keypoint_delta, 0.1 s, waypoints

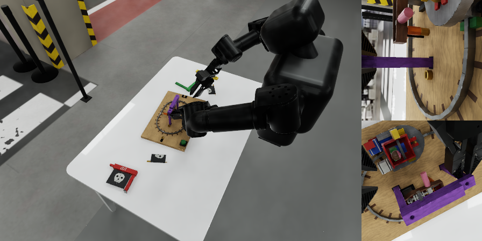R 74 922 941, -50 86 -11, -64 -29 71, 19. L -52 973 833, -81 50 31, -36 0 -93, 14. Camera 1082, 0 78 63, 100 0 0

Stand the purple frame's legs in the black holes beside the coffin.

R500500500497499503503502496 L500504500505500513495500487
